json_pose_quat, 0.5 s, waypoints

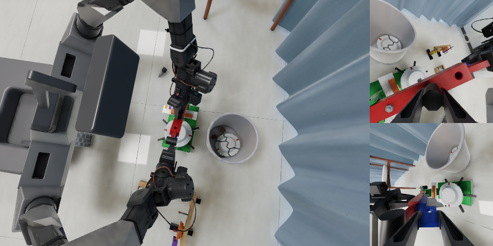R 318 -74 400, 7 74 -67, -6 -67 -74, 28. L 322 56 374, -5 -67 -74, -46 -65 61, 26. Camera 365 -89 1080, -2 16 -99, 99 15 0
{"right": {"position": [0.318, -0.074, 0.400], "rotation": [0.405, -0.913, 0.042, -0.021], "gripper": 0.028}, "left": {"position": [0.322, 0.056, 0.374], "rotation": [0.352, 0.905, -0.231, 0.063], "gripper": 0.026}}

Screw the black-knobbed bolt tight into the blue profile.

{"right": {"rotation": [0.405, -0.913, 0.042, -0.020], "gripper": 0.000}, "left": {"position": [0.323, 0.057, 0.376], "rotation": [0.272, 0.666, -0.655, 0.231], "gripper": 0.000}}
